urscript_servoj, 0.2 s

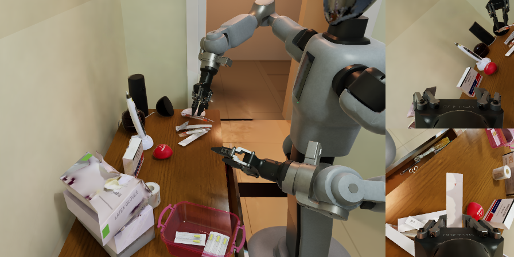R joints -126 -24 85 119 15 4 -44, 429 -130 124, 27 53 -80, 61 55 57, 30. L joints 127 -54 -82 -135 -12 -19 31, 367 257 211, 80 -58 -11, -43 -45 -78, 77. Camera 429 884 665, 1 -86 -51, -100 -1 0
servoj([-2.2066, -0.4200, 1.4844, 2.0815, 0.2645, 0.0674, -0.7601]) # right
rq_move(179) # right
servoj([2.2222, -0.9400, -1.4249, -2.3583, -0.2159, -0.3340, 0.5495]) # left
rq_move(63) # left

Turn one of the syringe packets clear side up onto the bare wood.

servoj([-2.2715, -0.2875, 1.4638, 2.1416, 0.0570, 0.2441, -0.5150]) # right
rq_move(255) # right
servoj([2.0352, -0.8417, -1.1808, -2.2818, 0.0280, -0.5201, 0.4231]) # left
rq_move(80) # left
